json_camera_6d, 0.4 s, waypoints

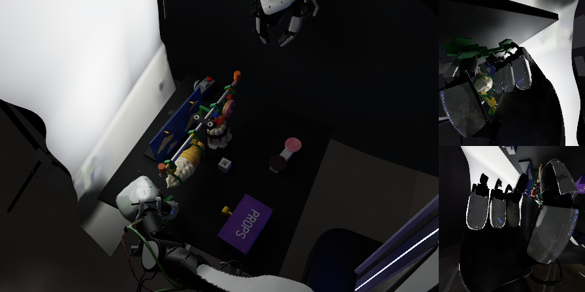R 145 -279 928, -12 91 39, 98 16 -9, 24, tips 36 96 70, 38 47 75, 22 74 7, 37 72 -7, 50 71 -23. L -132 137 866, 47 -5 88, -75 -56 36, 13, tips 25 -90 76, 25 -49 77, 19 -76 9, 34 -74 0, 49 -77 -18. Camera 832, 0 -54 -84
{"right": {"position": [0.145, -0.279, 0.928], "rotation": [0.147, -0.373, 0.916, 0.982, 0.164, -0.091], "gripper": 0.024, "thumb": [0.036, 0.096, 0.070], "index": [0.038, 0.047, 0.075], "middle": [0.022, 0.074, 0.007], "ring": [0.037, 0.072, -0.007], "little": [0.050, 0.071, -0.023]}, "left": {"position": [-0.132, 0.137, 0.866], "rotation": [-0.475, 0.826, 0.302, -0.745, -0.560, 0.361], "gripper": 0.013, "thumb": [0.025, -0.090, 0.076], "index": [0.025, -0.049, 0.077], "middle": [0.019, -0.076, 0.009], "ring": [0.034, -0.074, 0.000], "little": [0.049, -0.077, -0.018]}}

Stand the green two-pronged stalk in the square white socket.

{"right": {"position": [0.146, -0.279, 0.928], "rotation": [0.146, -0.373, 0.916, 0.982, 0.163, -0.090], "gripper": 0.030, "thumb": [0.036, 0.096, 0.070], "index": [0.038, 0.047, 0.075], "middle": [0.022, 0.074, 0.007], "ring": [0.037, 0.072, -0.007], "little": [0.050, 0.071, -0.023]}, "left": {"position": [-0.119, 0.170, 0.824], "rotation": [-0.639, 0.725, 0.256, -0.654, -0.687, 0.317], "gripper": 0.000, "thumb": [0.025, -0.090, 0.076], "index": [0.025, -0.049, 0.077], "middle": [0.019, -0.076, 0.009], "ring": [0.034, -0.074, 0.000], "little": [0.049, -0.077, -0.018]}}
